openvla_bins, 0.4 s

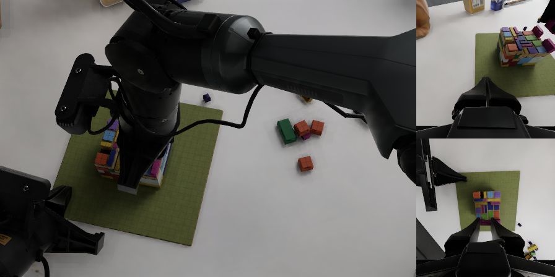R -71 7 660, -11 39 92, 25 -88 40, 22. L -184 73 709, 23 -38 90, 96 26 -14, 0. Camera 688, -2 -40 -92

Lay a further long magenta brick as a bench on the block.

126 133 133 127 127 126 31 128 128 128 128 128 128 0
